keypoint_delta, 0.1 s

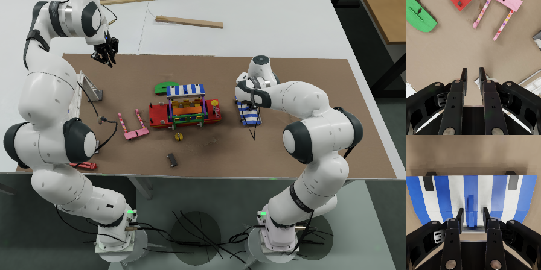R 270 1086 734, 5 100 0, -15 0 99, 33. L -377 786 750, 0 100 0, -55 0 -84, 20. Camera 1126, 2 89 46, 100 -2 0

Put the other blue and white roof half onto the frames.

R503501496498500507500499498 L500500500502500504498500496
